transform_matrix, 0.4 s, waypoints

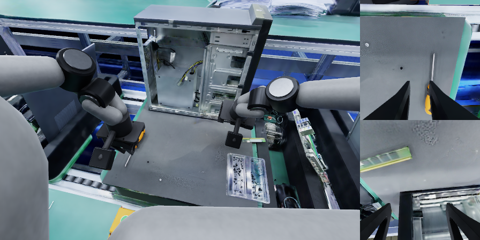R 506 -120 65, 46 -5 -89, 25 97 8, 64. L 354 206 96, 1 0 -100, 19 98 1, 22. Base. Camera 61 55 507, 71 1 -70, 2 -100 0
right matrix: -0.855 0.249 0.456 0.506 0.256 0.966 -0.046 -0.120 -0.451 0.077 -0.889 0.065; gripper: 0.064
left matrix: -0.982 0.189 0.007 0.354 0.189 0.982 0.005 0.206 -0.006 0.006 -1.000 0.096; gripper: 0.022
base: 0.000 0.000 0.000

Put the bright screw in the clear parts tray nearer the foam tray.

right matrix: -0.891 0.259 0.372 0.483 0.279 0.960 0.002 -0.201 -0.357 0.106 -0.928 0.067; gripper: 0.059
left matrix: -0.981 0.191 0.017 0.343 0.191 0.982 0.006 0.171 -0.015 0.009 -1.000 0.086
